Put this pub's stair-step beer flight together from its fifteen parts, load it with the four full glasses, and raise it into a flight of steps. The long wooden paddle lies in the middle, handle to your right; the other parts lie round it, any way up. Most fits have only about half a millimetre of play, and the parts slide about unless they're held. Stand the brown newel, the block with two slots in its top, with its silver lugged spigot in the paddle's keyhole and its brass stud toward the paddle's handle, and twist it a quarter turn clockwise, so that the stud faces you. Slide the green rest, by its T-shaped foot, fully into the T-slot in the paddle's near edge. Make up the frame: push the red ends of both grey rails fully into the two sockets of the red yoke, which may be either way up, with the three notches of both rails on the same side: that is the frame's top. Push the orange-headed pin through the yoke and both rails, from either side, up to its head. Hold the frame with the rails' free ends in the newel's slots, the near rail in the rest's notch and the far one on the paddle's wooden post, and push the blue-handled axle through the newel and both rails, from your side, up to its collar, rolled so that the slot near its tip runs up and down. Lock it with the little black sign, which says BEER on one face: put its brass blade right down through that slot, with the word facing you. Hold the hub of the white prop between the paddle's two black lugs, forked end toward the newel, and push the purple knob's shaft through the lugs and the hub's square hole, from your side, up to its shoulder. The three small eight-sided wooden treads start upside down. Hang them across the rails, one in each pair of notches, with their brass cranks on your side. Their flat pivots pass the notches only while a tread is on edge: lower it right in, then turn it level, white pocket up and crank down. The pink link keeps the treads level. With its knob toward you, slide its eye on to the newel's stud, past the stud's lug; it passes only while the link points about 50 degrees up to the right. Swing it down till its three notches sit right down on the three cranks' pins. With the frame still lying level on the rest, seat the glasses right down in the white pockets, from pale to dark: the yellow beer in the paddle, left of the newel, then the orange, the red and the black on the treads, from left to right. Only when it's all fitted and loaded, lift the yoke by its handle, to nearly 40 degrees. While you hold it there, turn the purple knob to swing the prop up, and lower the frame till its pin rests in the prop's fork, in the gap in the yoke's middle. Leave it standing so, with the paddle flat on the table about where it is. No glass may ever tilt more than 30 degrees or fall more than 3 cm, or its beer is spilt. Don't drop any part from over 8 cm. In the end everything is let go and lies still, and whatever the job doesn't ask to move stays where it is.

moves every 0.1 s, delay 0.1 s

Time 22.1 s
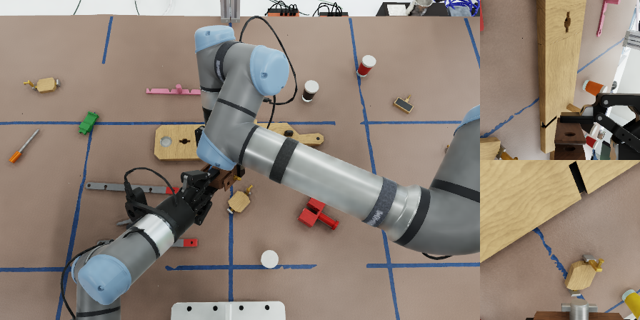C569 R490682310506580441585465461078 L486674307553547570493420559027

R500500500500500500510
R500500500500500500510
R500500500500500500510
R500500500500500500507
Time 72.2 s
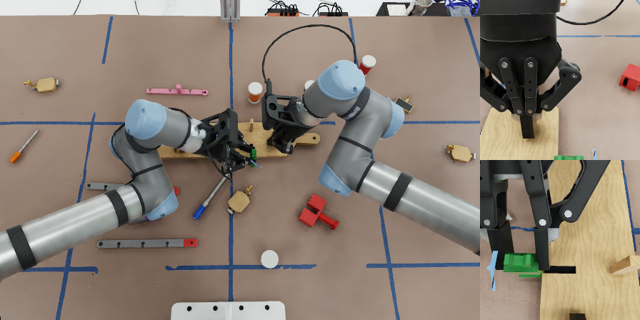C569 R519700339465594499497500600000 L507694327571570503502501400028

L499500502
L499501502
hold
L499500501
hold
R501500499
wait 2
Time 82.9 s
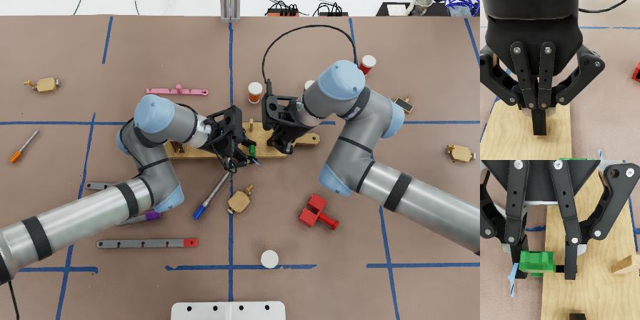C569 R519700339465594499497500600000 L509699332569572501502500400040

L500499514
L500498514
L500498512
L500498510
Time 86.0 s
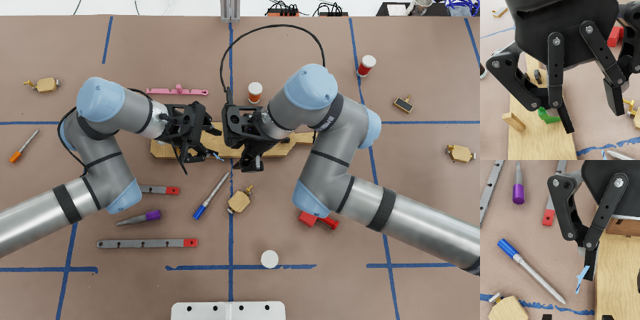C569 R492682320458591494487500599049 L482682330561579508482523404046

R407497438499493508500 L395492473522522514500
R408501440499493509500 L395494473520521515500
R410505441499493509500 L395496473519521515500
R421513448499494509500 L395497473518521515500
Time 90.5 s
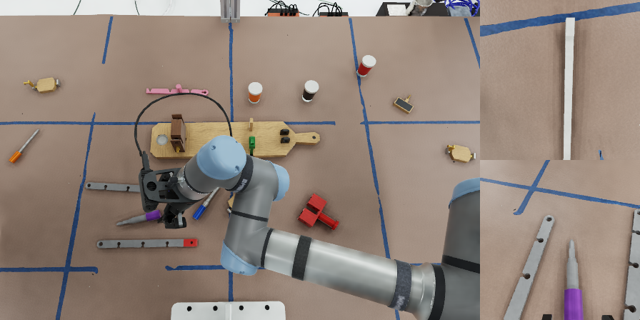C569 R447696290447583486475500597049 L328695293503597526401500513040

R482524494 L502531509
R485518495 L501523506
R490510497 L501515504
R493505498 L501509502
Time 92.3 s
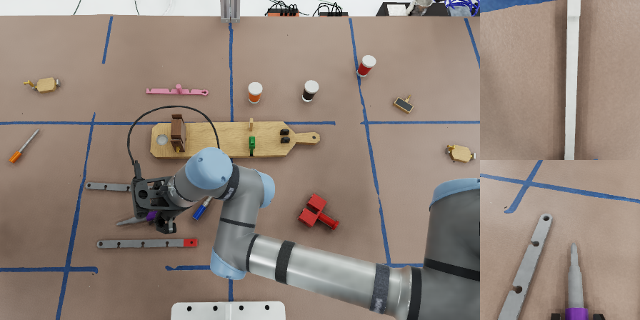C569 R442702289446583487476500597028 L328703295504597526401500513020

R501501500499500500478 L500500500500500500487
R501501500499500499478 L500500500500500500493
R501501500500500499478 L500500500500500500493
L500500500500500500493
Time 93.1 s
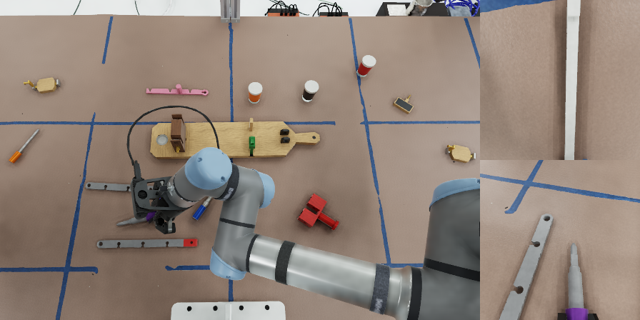C569 R442702288447583486476500597022 L328703295504597526401500513008

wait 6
R501497501 L500496500
R501493501 L500492500
R509484503499505498490 L500477500
R515475504498510497490 L499463499
R532467509497522493490 L505446501499502500493
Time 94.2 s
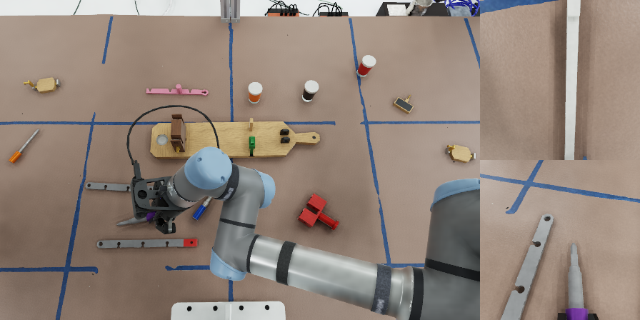C569 R443701288447584487477501597022 L328701295504597526401500513008

R547463513496533490490 L511434502499504501493
R565466517495544488490 L526431506499508501493
R578470520495552487490 L540432509499512501493
R589478521496556487490 L560444513498517501493
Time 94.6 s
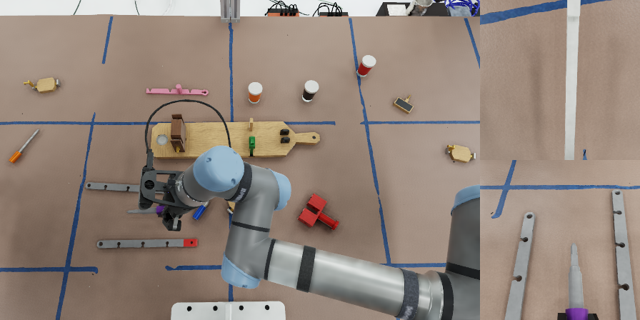C569 R452694291452587496501505600022 L331687296504597525401500516008

R595484521498558488490 L576456517498521501493
R599489522500558490490 L588470520498523501493
R601493523502557492490 L597480522498524501493
R602496523505556495490 L601489523498523501493
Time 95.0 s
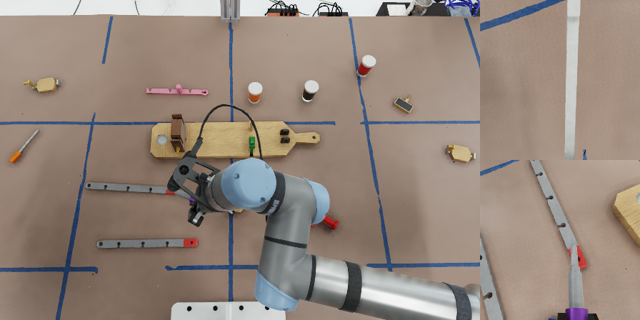C569 R474690297464592515547505588022 L347676300507597523405499531008

R602498523507556497490 L604494523498522501493
R602502523510556499490 L605497523498521500493
R601506523512556501490 L606498524499521500493
R596513523513553503490 L606498524499520500493
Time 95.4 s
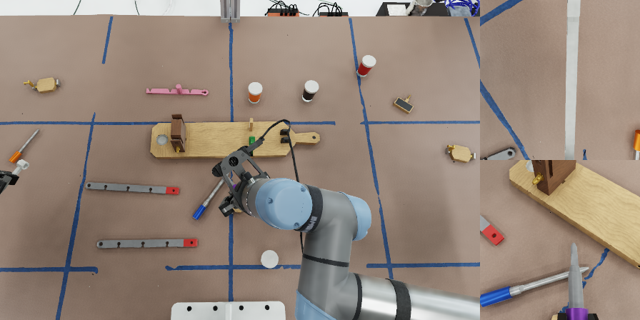C569 R499690303479592533582499557022 L372674307510598520413499549008

R591519524515550504490 L606499524499520500493
R576523524513541505490 L606499524499519500493
R563524523512533505490 L606500524499519500493
R544519520509522504490 L606500523499518500493
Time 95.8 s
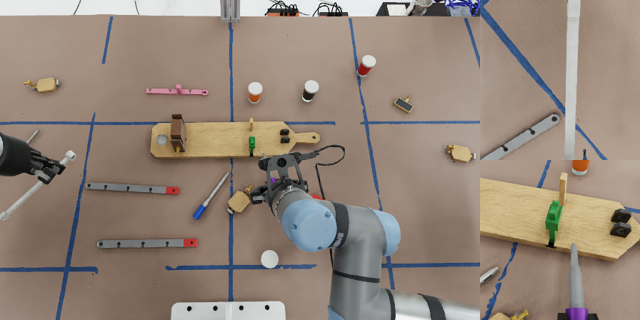C569 R521694309494587548598497518022 L397674313514598517422500562008

R529515518506514502490 L606500523499518500493
R516509512504507501490 L606500523500518500493
R508505509502504501490 L606500523500518500493
R504502506 L606500523500518499493
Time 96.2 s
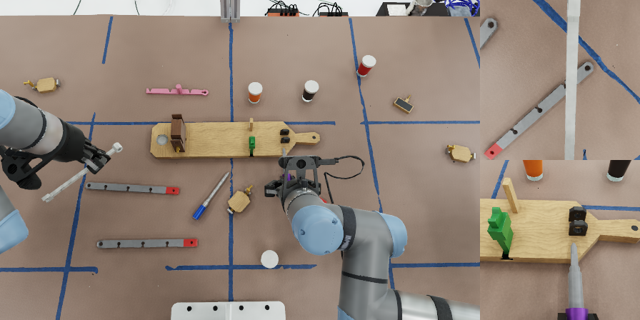C569 R529698313500584554600498503022 L423674319516598514432500573008

R502501504 L606500524500518499493
R501500502 L606500524500518499493
L606500524500519499493
L606499523500519499493
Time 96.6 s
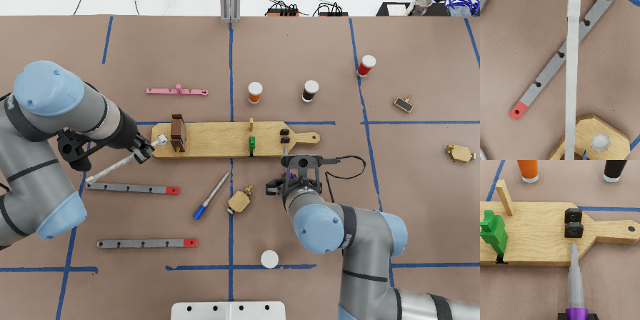C569 R530699314500584554600499502022 L448674325519597512444501583008

L606499523500520499493
L606499523500520499493
L606499523500521499493
L606501523500522498493
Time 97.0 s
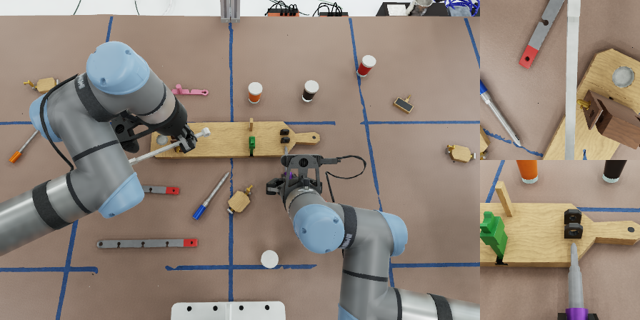C569 R530699314500584555600499502022 L473674332521597509458501591008

L606502523501523498493
L604507523501524497493
L601512522501525497493
L589525519501523497493
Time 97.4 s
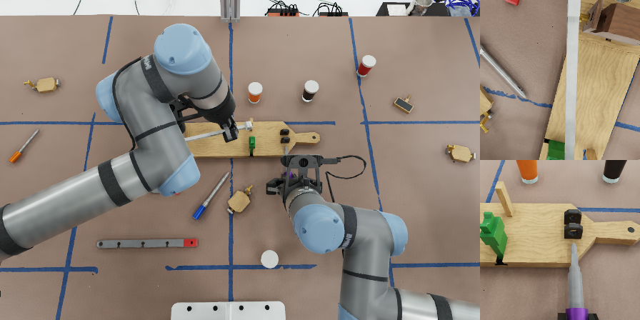C569 R530699314500584555600499502022 L498675338524597505476501597008

L576536516501521497493
L556544510501516498493
L538549506501511499493
L523543502500507499493
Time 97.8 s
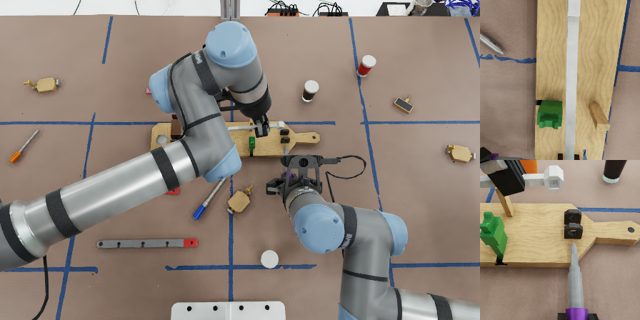C569 R530699314500584555600499502022 L517682343527596501493500600008

L513535500500504499493
L507523499
L504514499
L502508499
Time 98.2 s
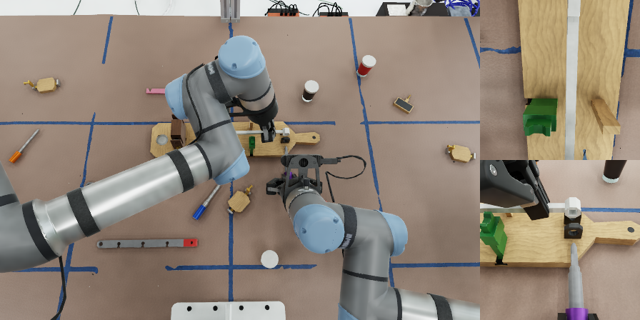C569 R530699314500584555600499502022 L521691343528596500497500600008

L502504499
L502502499
L502501499
L501500499
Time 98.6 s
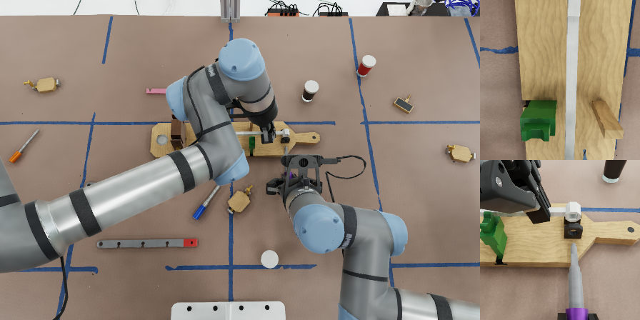C569 R530699314500584555600499502022 L521693343528596500498500600008

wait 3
L500500501
L500500502500499501493
L500502502
L500503502
L500504502
L500504501
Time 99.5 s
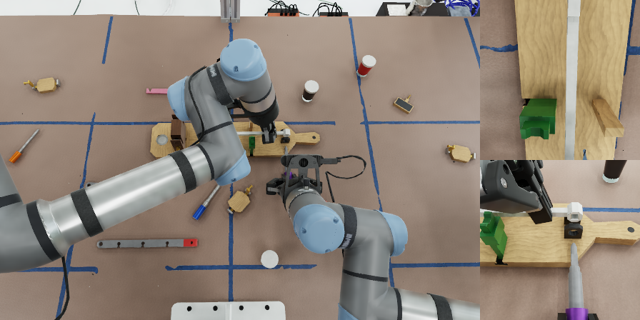C569 R530699314500584555600499502022 L521693343527596500498500600008

L500504501
L500503501
L500503501
L500502501
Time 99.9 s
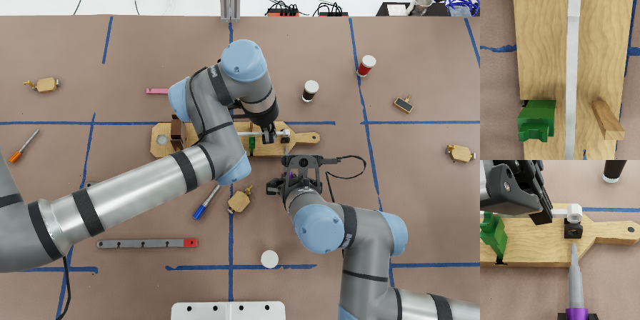C569 R530699314500584554600499502022 L521694344527596500497500600008

L500502501
L500502501
L500503501
L499503501
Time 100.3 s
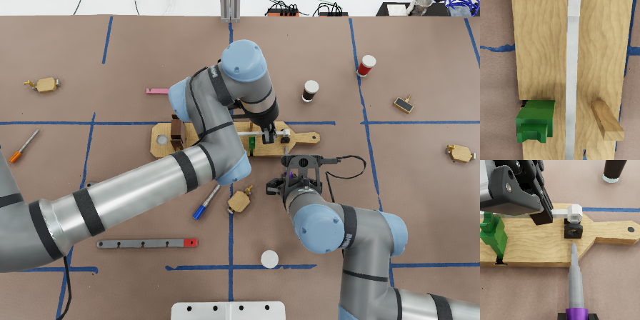C569 R530699314500584554600499502022 L521694344527596500497500600008

L499505500
L499507500
L500509500
L500510500
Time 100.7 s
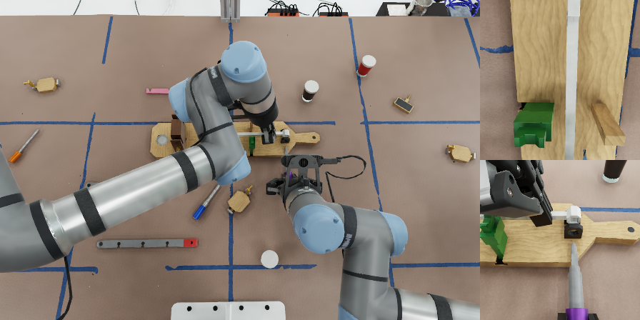C569 R530699314500584554600499502022 L521695344527596500497500600008

L500511500
L500511500
L500508500
L501505500
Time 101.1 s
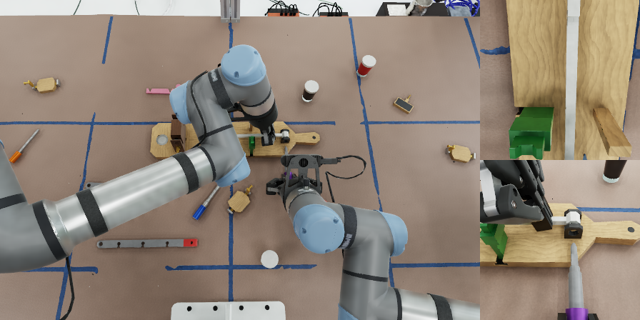C569 R530699314500584554600499502022 L521698344527596500497500600008

L501503500
hold
hold
hold
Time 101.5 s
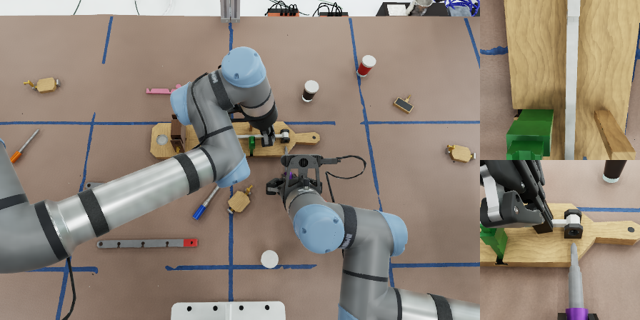C569 R530699314500584554600499502022 L521699344527596500497500600008

hold
R500500502
R500499504
R500499506
R500499507
R501500508
R501500508501500499490
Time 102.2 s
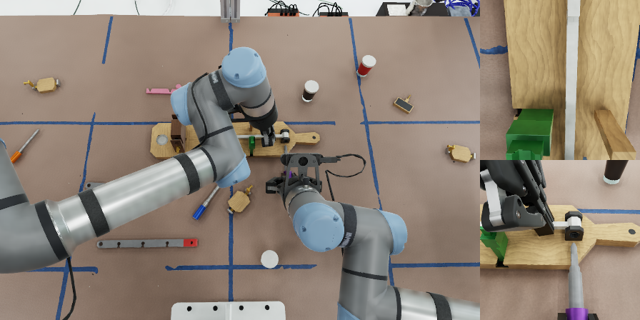C569 R530698315500584555600499502022 L521699344527596500497500600008

R501500509
R501500510
R501500511
R501500512
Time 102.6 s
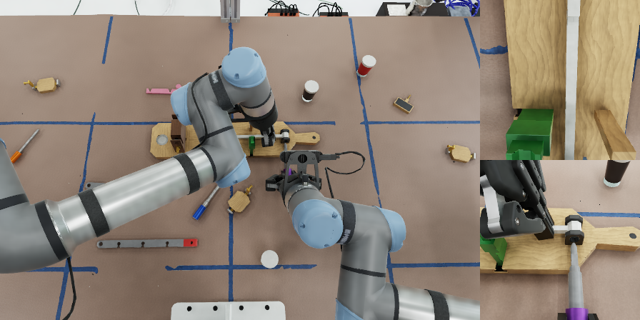C569 R530698316500584555600499502022 L521699344527596500497500600008

R501500512
R501500512
R500500512
R500500512
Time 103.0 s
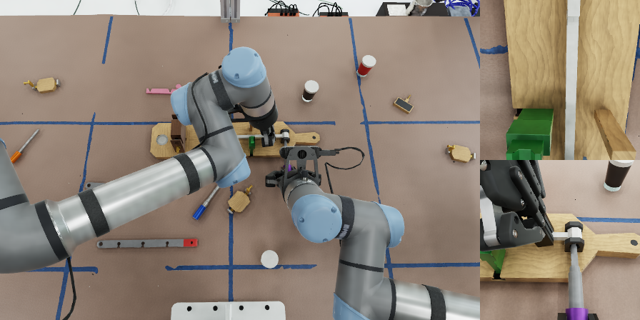C569 R530698319500583555600498502022 L521699344527596500497500600008

R500501512
R501501512
R500500511
R500500510
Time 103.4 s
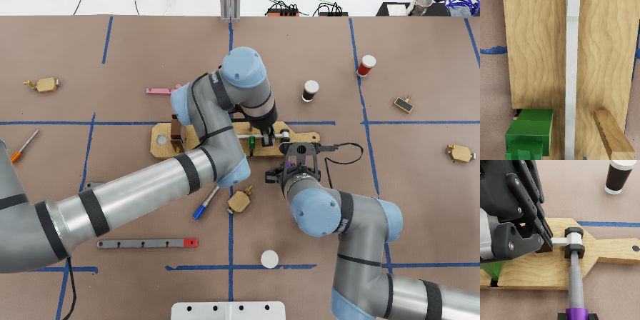C569 R530698322500583555600498502022 L521699344527596501497500600008

R500500508
R500500507
R500500508
R500500508
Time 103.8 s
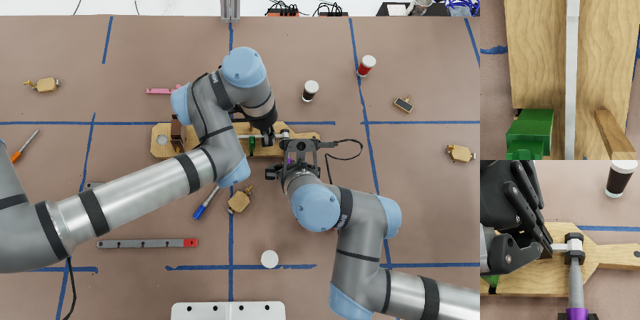C569 R530698323500583555600498502022 L521699344527596500497500600008

R500500509
R500500510
R500500509
R500500508
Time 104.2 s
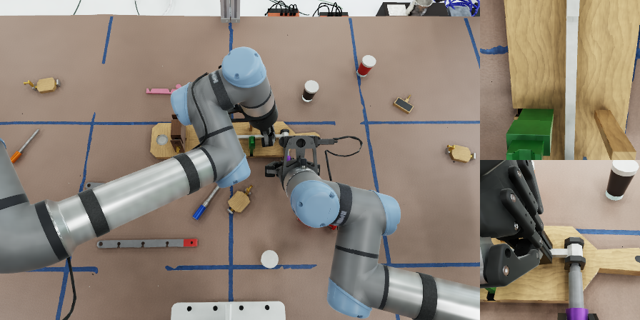C569 R530698325500583555600498502022 L521699344527596500497500600008

R500500507
R500500506
R501499506
R500500500
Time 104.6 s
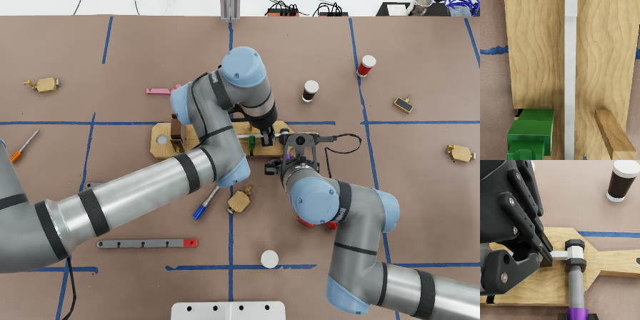C569 R530698326500583555600498502022 L521699344527596501497500600008

R500500500 L500500498
L500500498
L500500498
L501500498
R501499500499500500490 L501500498
L501500498
L501500498
hold
R501499502
R501500503
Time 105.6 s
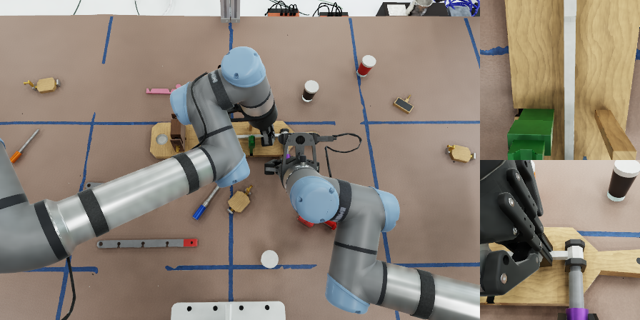C569 R530698326500584555600499502022 L521699344527596501497500600008

R501500504
R501500504
R501500505
R501500505
R501500506
R501499506
R501499506 L501501498
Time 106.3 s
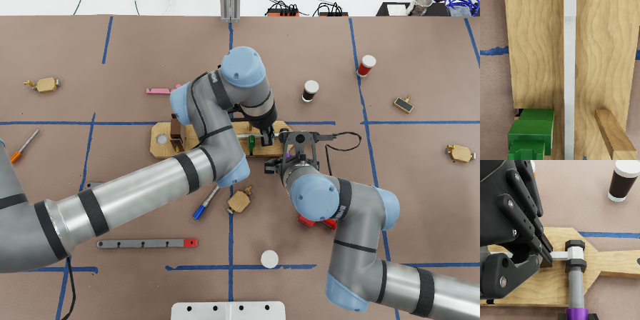C569 R529698327500584554600499502022 L521699345527596501497500600008

R501499506 L501501497
R501499505 L501501497
R502499505 L501501497
R502499505 L501501497
R502499504 L501501496
R502499504 L501501496
R502499504 L501501496
R502499504 L502501496
R502499504 L502501496
R502498504 L502501496
R503498504 L502501496
R503498504 L502501496
R503498504 L501501496
R503498504 L502501496
R503498504 L502501496
R503498504 L502501497
R502498504 L501501497
R502498504 L501501497
R502498503 L501501498
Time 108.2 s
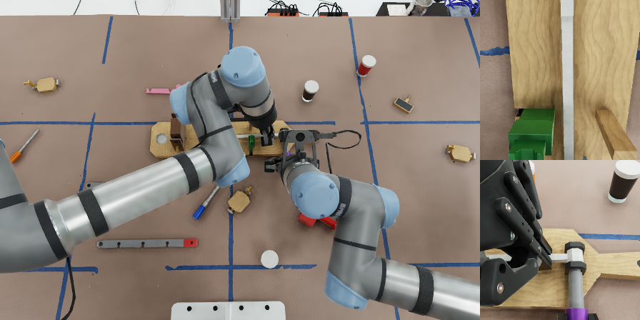C569 R530698328500584554600499502022 L521699344527596501497500600008

R502499502
R502499502
R502499502
R502499502 L501501498
R503499502 L502500498
R504499502 L503500498
R505499502 L504500498
R505499501 L504501498
R506499501 L505501498500501500493
R506499501 L505501498
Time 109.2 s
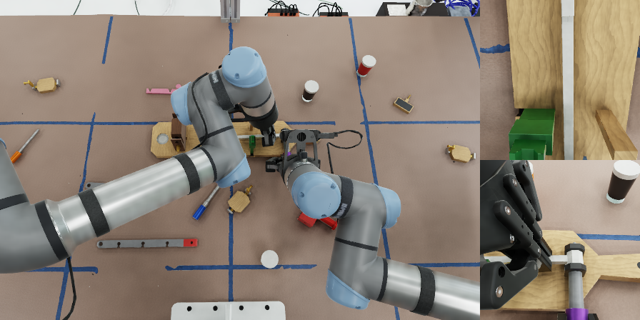C569 R530698328500584554600499502022 L522699344527596501497500600008

R506499501 L505501498
R505499502 L504501498
R505499502 L504501498
R505499501 L504501498500501500493
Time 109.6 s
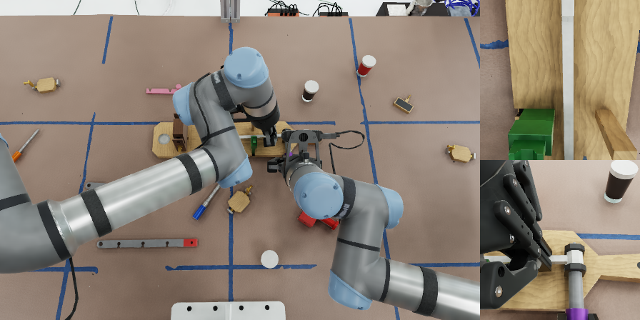C569 R531698327500584554600499502022 L523699344527596501498500600008

R504499501 L503500498
R504499501 L503500498
R503499502 L502501498
R503499502 L502501498
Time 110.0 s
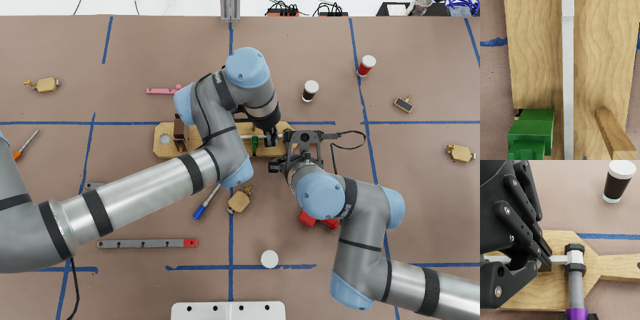C569 R532698327500584554600499502022 L523699344527596501498500600008

R503499502 L502501498
R502499502 L501501498
R502499502
R502499502
R502499502
R502499502
R502499502
R502499502500500500524 L501501499499501500517
R502499502500500500524 L501501499499501500517
R502500502500500500524 L501501499499501500517
R501499502500500500524 L501500499500501500517
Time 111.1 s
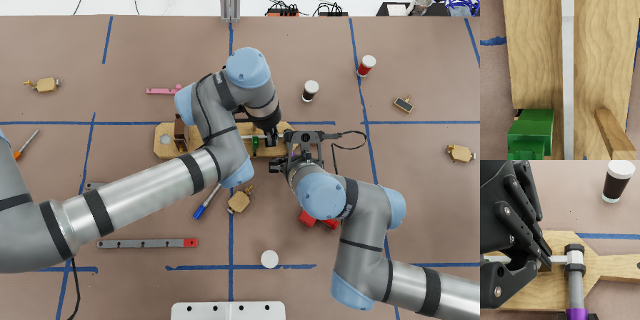C569 R532698327500584554600499502026 L524699344527596500499500600011

R501500501500500500516 L500500500500500500510
hold
hold
hold
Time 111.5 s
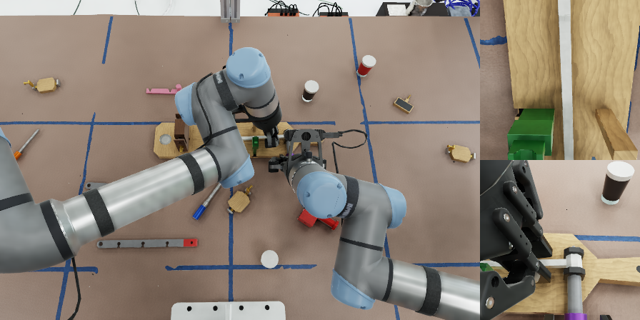C569 R533698328500584554600499502046 L524699343528596500499501600024

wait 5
R500500499 L499500500
R500499499 L498499500
R500494496 L496492500
R500489492 L495486500
R499484489 L492472501
R499481487 L489461502500499501500
R502483484500498500500 L485453500498492501500
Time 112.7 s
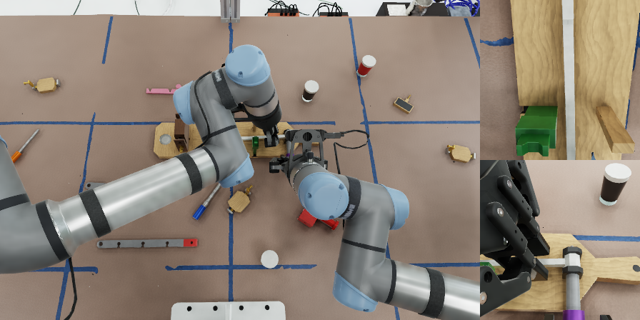C569 R533695326500584554600499502046 L523695343527596500499501600024

R504485482499496500500 L481449498497485502500
R513490473499487500500 L472454493493471503500
R521493463498479500500 L464459489490459504500
R532496447498465501500 L454470484487447505500
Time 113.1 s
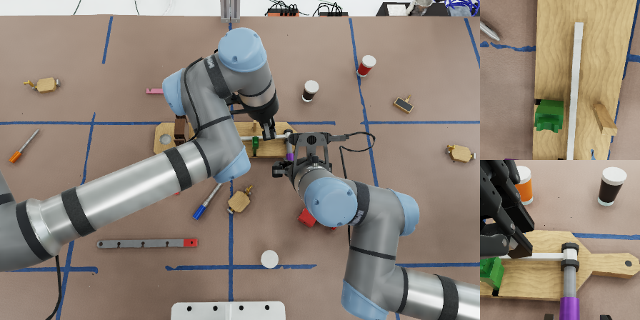C569 R534692322498584554600498506046 L519685342526597500487503599024

R541497434498454502500 L445479480486438506500
R548497424501446503500 L436487476485432506500
R552496417503440505500 L429493473485428507500
R551495419505443505500 L423496470486426506500
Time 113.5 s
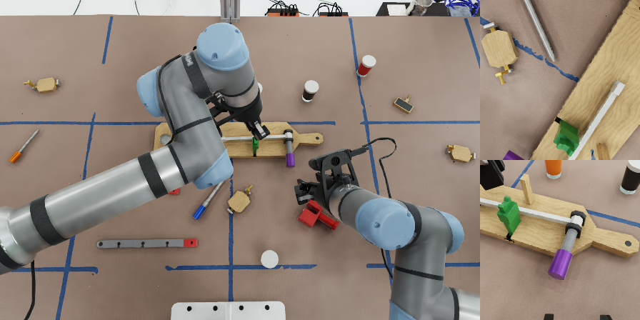C569 R543692308479585548592500539046 L507679337521598500442513581024

R549494423507447506500 L419497468487425507500
R540494437506459505500 L415498467488425506500
R532495450505469504500 L413499465488425506500
R522497467504481503500 L412499464489425506500
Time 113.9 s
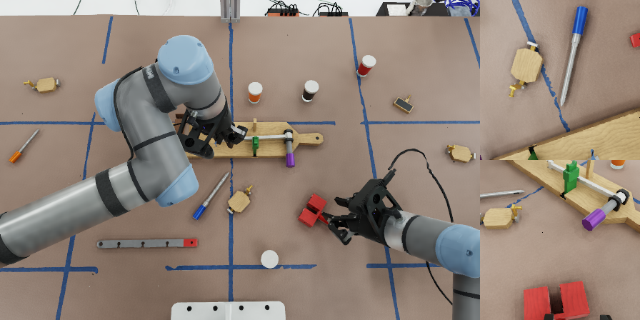C569 R555691290456582538566501575046 L487678330516599500406515530024

R514498480502489502500 L412499463490425506500
R507499489501494501500 L414499464492424506500
R504500494500497501500 L416499465493424507500
R502500497 L421500467494424507500
